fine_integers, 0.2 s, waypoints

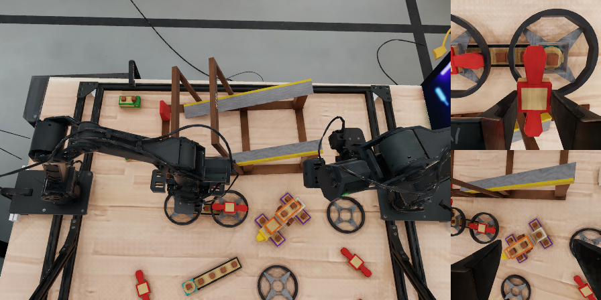R -14 -197 271, 29 27 -92, 14 -96 -23, 67. L -2 115 85, 0 0 -100, 3 100 0, 30. Camera -289 24 1029, 40 0 -92, 2 -100 1
-1428,-19663,27131,-28458,-1439,-4521,6733,-174,11485,8500,-517,-31410,-54,3021

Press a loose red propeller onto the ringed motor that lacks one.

-1426,-19653,27119,-27541,5018,-3298,6608,-174,11471,8500,-517,-31410,-45,1228
